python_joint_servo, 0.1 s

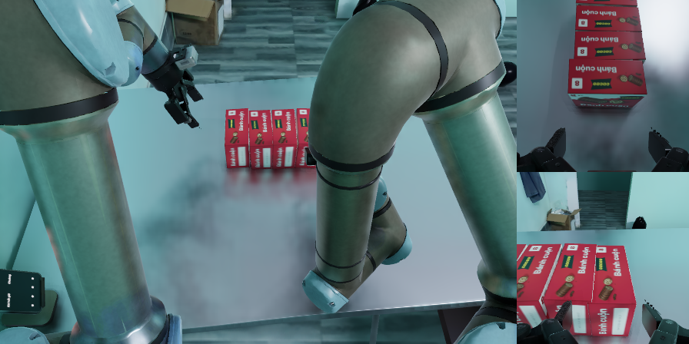R joints -46 -133 -144 52 56 210, 535 -178 106, 81 0 -58, 0 -100 1, 76. L joints -82 -119 -102 -53 66 279, 619 145 142, 0 -42 -91, -100 -1 0, 88. Camera -107 -5 859, 60 0 -80, 0 -100 -1
right.servo_j([-0.804, -2.323, -2.519, 0.912, 0.979, 3.663])
right.gripper.move(0.076)
left.servo_j([-1.425, -2.072, -1.773, -0.930, 1.144, 4.875])
left.gripper.move(0.088)

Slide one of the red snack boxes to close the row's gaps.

right.servo_j([-0.806, -2.266, -2.533, 0.870, 0.980, 3.661])
left.gripper.move(0.087)
